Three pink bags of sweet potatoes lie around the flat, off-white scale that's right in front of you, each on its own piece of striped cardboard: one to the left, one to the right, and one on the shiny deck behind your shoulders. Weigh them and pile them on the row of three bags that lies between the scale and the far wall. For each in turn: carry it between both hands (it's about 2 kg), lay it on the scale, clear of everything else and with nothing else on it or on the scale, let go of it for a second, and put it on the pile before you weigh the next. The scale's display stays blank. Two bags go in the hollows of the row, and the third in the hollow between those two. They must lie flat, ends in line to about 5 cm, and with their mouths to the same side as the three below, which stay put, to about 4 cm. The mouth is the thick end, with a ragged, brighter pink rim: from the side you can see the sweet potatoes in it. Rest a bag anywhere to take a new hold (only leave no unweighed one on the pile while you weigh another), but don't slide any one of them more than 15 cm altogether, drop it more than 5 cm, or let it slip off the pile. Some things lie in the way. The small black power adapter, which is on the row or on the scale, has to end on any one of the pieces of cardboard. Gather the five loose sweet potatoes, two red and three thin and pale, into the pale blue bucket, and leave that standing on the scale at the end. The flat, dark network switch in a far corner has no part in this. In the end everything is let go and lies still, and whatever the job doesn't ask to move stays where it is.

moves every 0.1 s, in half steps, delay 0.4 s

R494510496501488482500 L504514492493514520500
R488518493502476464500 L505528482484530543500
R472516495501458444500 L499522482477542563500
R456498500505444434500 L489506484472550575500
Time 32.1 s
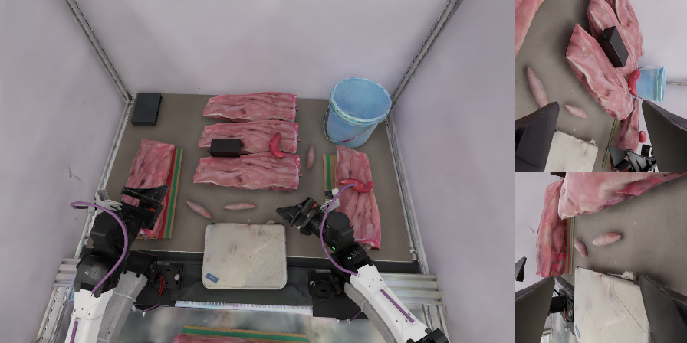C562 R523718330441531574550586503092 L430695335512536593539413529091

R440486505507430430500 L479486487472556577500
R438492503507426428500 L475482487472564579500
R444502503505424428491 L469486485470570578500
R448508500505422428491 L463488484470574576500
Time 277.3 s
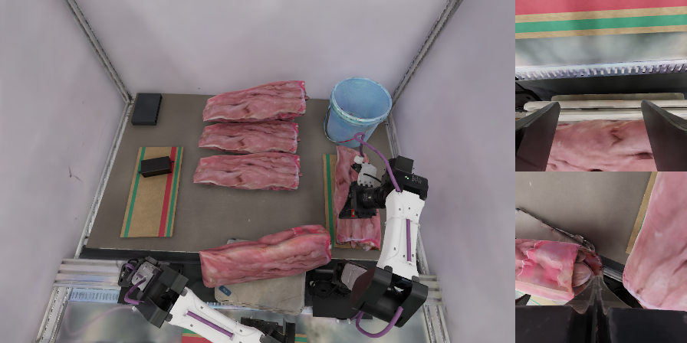C562 R563704322454585526589545509000 L508728251503599512401501511089

hold
hold
hold
L498498504
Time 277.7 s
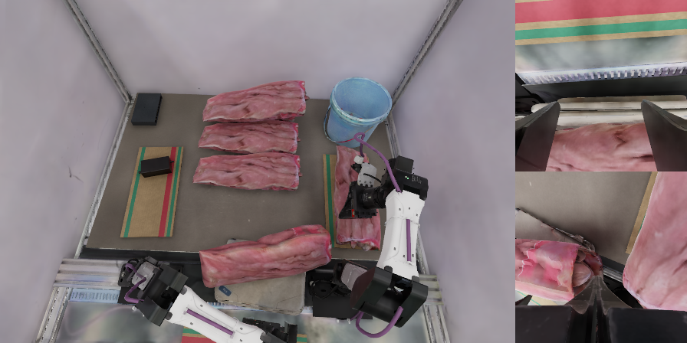C562 R563704322454585526589545509000 L509727250502600507401501513089

L498498504
hold
hold
hold
hold
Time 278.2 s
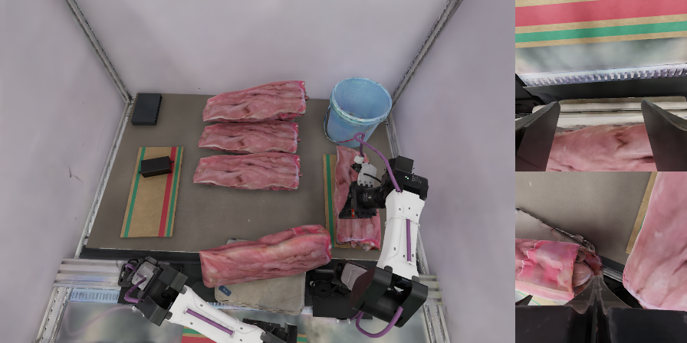C562 R563704322454585526589545509000 L509727249501600506401501513089

hold
L510512496494502496500
L516524489488504495500
L514540493486504495500
L506554498486504497500
L502556498488504499500
L502550494490504496500
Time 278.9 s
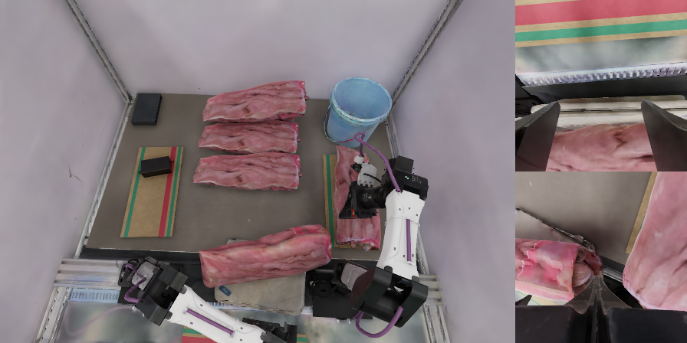C562 R563704322454585526589545509000 L509727250501600505401501513089

L504540490492504496500
L500538490494504498500
L500526492
L498522494
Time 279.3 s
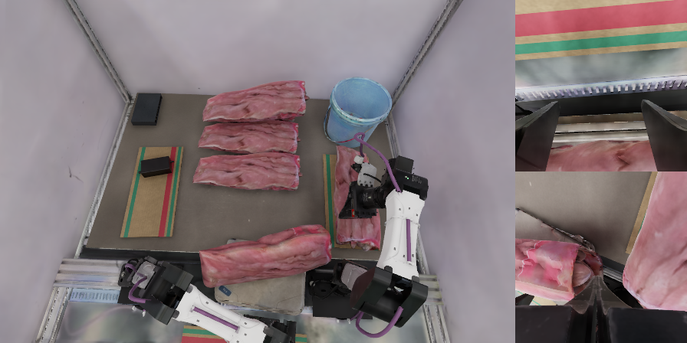C562 R563704322454585526589545509000 L509735251499600502401499513089

L496518494
L494518494
L494516494
L494516496
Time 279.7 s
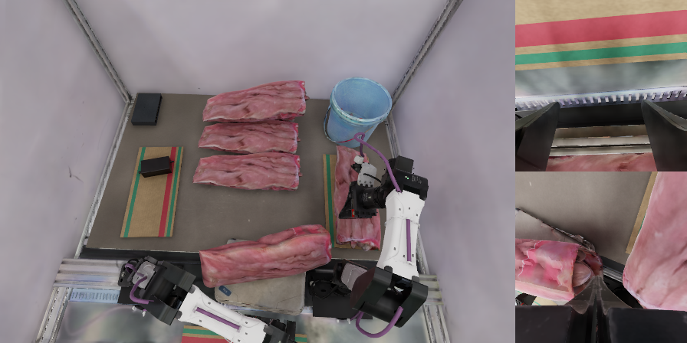C562 R563704322454585526589545509000 L509738251501600501401500514089

L496512496
L498506496
L500502496
hold
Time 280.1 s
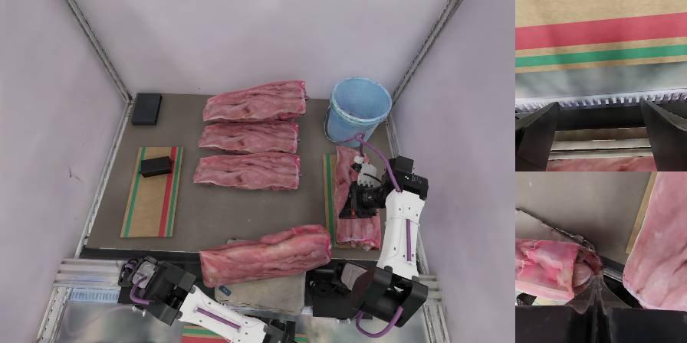C562 R563704322454585526589545509000 L509739251500600500401500514089

hold
hold
L500498510
L503498518
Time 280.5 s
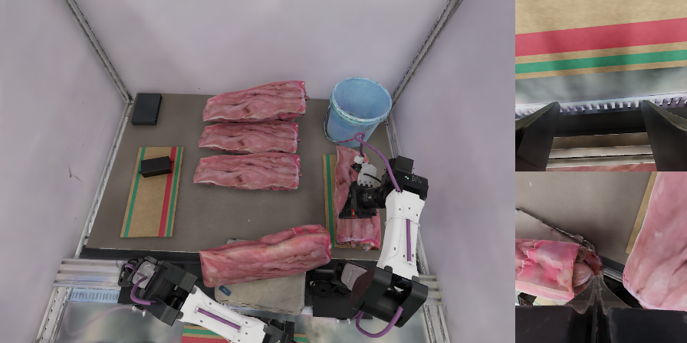C562 R563704322454585526589545509000 L509740250500600500401500515089

L500498534506498502500
L498496548508496502500
L497494552514494501500
L493490554518496501500
L493484552520496501500
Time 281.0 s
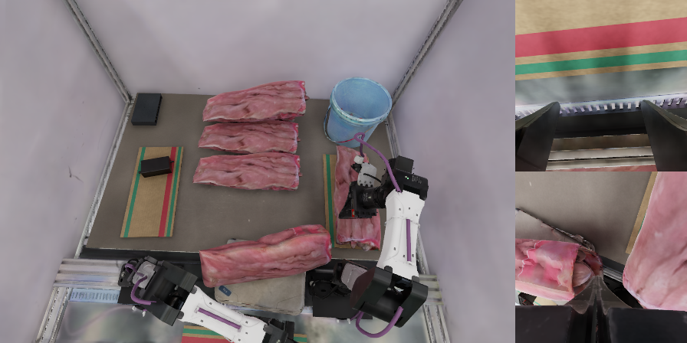C562 R563704322454585526589545509000 L508741251500600500401500515089

L491484559522494503500
L487482565524492503500
L485482571526490505500
L486482579526488505500
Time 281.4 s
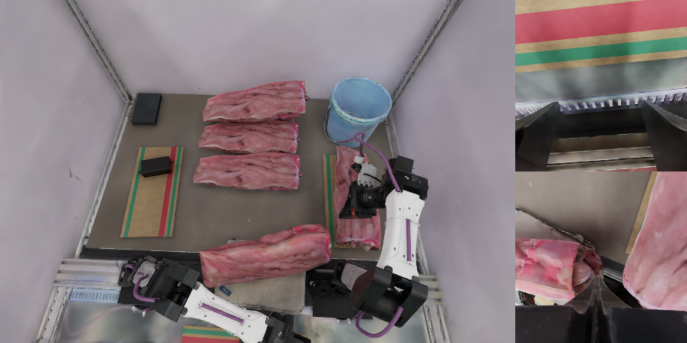C562 R563704322454585526589545509000 L508742255498600501401498515089

L486482585526488505500
L486482593526486503500
L487482599526484503500
L485482605526482503500
L485480613528482505500
L486480621530482505500
L484478627532480506500
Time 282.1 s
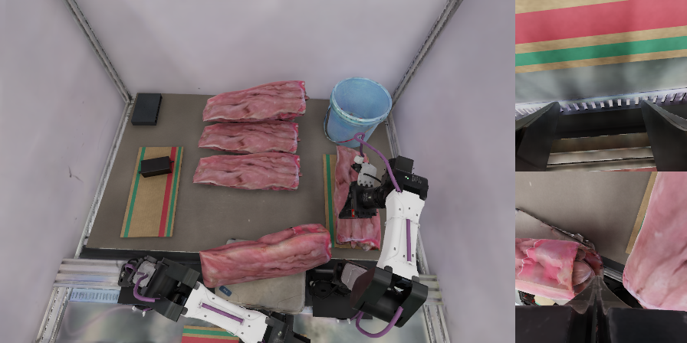C562 R563704322454585526589545509000 L508743255498600500401498515089

L482478635536480506500
L483478643538478506500
L483480651540476506500
L484480659542476506500
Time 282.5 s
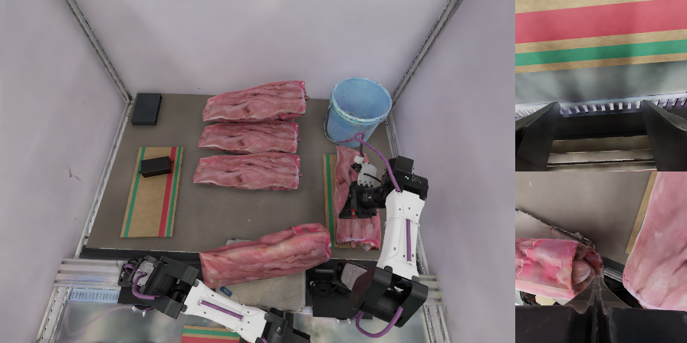C562 R563704322454585526589545509000 L508743255499600496401499513089

L484480667544474506500
L484482675546472506500
L484482675550472506500
L484482675552474505500
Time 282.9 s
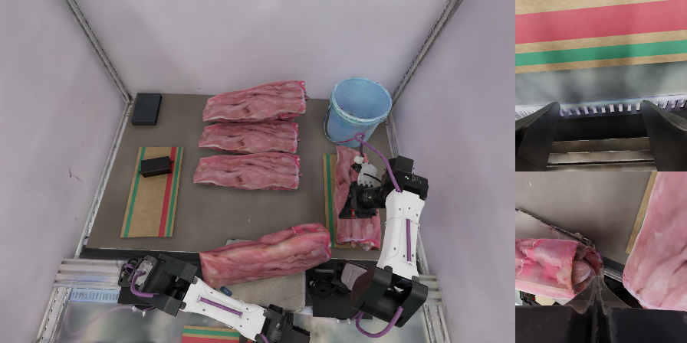C562 R563704322454585526589545509000 L508743254499600492401500513089

L488484661550474506500
L493486647544476504500
L496486628540478502500
L499486612534480500500
